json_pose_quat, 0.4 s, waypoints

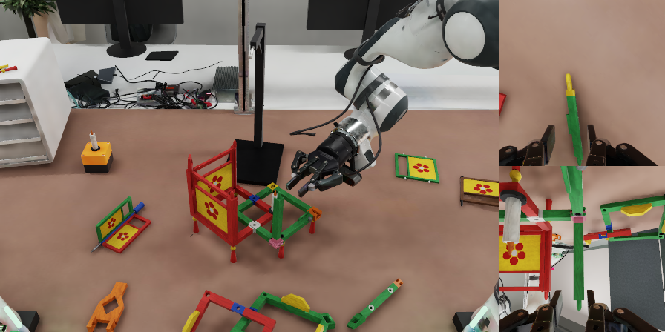R 268 -118 196, -67 70 -27, -72 -69 0, 28. L 251 747 104, 0 -1 -100, 73 -68 1, 36. Camera -502 0 817, 81 -1 -59, 0 -100 1
{"right": {"position": [0.268, -0.118, 0.196], "rotation": [0.239, -0.732, 0.312, 0.557], "gripper": 0.028}, "left": {"position": [0.251, 0.747, 0.104], "rotation": [0.004, 0.916, 0.401, -0.002], "gripper": 0.036}}

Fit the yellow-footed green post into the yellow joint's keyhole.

{"right": {"gripper": 0.027}, "left": {"position": [0.253, 0.757, 0.084], "rotation": [-0.003, 0.897, 0.441, -0.004]}}
